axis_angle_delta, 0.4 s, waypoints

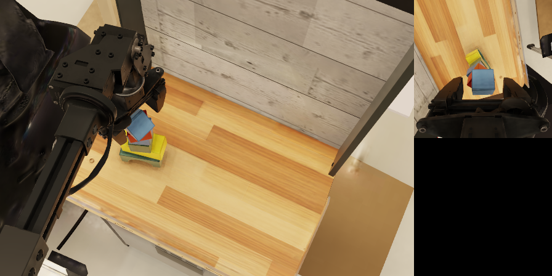R 270 52 172, -5 0 -100, -95 31 4, 50. Camera 78 -127 764, 32 14 -94, 41 -91 0

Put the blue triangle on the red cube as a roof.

position: -0.2 -0.1 3.9; rotation: 0.15 -0.99 -0.04 2.1; gripper: 5.1
